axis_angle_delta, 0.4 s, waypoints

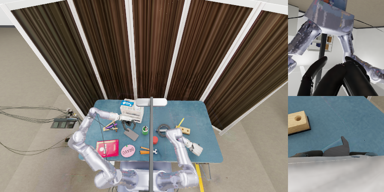R 282 -462 99, 57 -38 -73, -54 -84 2, 48, tips -16 92 121, -32 127 144, -31 74 86, -43 74 67, -58 71 57. L 313 132 377, -84 -45 -30, 51 -85 -16, 32, tips 20 95 119, 44 118 142, 34 77 77, 47 83 63, 62 81 51. Camera -63 18 1289, 62 2 -79, 3 -100 0

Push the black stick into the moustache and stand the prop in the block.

right position: 0.8 -0.2 2.8; rotation: -0.27 -0.06 0.96 5.2; gripper: 0.0; thumb: 0.0 0.0 0.0
left position: 3.1 -2.3 -4.6; rotation: 0.47 -0.88 0.08 12.0; gripper: 3.6; thumb: 0.0 0.0 0.0; index: 0.0 -0.1 0.0
